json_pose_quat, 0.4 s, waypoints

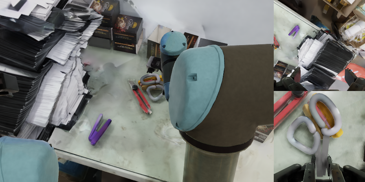R 576 -240 30, 20 -16 -97, 74 -62 26, 23. L 373 262 441, 51 -3 -86, 1 100 -3, 88. Camera -22 74 893, 58 -17 -80, -28 -96 0
{"right": {"position": [0.576, -0.240, 0.030], "rotation": [0.118, 0.898, 0.420, 0.058], "gripper": 0.023}, "left": {"position": [0.373, 0.262, 0.441], "rotation": [0.265, -0.001, 0.964, -0.016], "gripper": 0.088}}

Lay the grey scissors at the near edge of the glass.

{"right": {"position": [0.575, -0.240, 0.029], "rotation": [0.117, 0.898, 0.420, 0.057], "gripper": 0.000}}
